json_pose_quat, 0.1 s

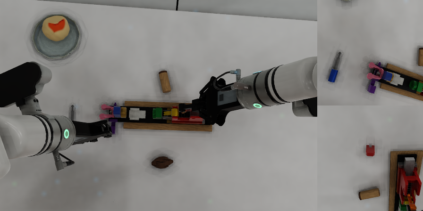R 329 -50 121, 0 52 -85, -100 -1 0, 8. L 260 137 132, 11 -29 -95, 29 -91 31, 23. Camera 159 19 910, 21 1 -98, 5 -100 0
{"right": {"position": [0.329, -0.050, 0.121], "rotation": [0.193, -0.685, 0.675, 0.193], "gripper": 0.008}, "left": {"position": [0.260, 0.137, 0.132], "rotation": [0.152, 0.976, 0.152, 0.031], "gripper": 0.023}}

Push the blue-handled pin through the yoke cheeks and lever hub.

{"right": {"position": [0.327, -0.047, 0.119], "rotation": [0.194, -0.685, 0.674, 0.196], "gripper": 0.000}, "left": {"position": [0.257, 0.153, 0.107], "rotation": [0.110, 0.987, 0.118, 0.025], "gripper": 0.024}}
